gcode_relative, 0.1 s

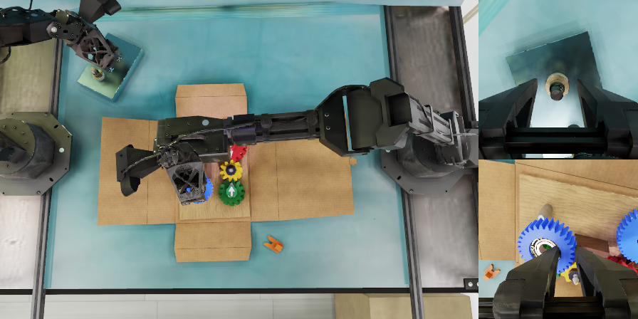R -67 62 93, -20 -8 -98, 96 19 -21, 14. L 249 278 59, 25 -23 -94, -70 -71 -1, 41. Camera -160 -29 823, 18 0 -98, 0 -100 0

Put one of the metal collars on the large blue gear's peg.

T1 G91 G1 X-1.6 Y0.9 Z-2.6 A0.0 B-0.3 C-0.4 S0.0
T2 G91 G1 X0.0 Y0.0 Z0.0 A0.0 B0.0 C0.0 S42.3
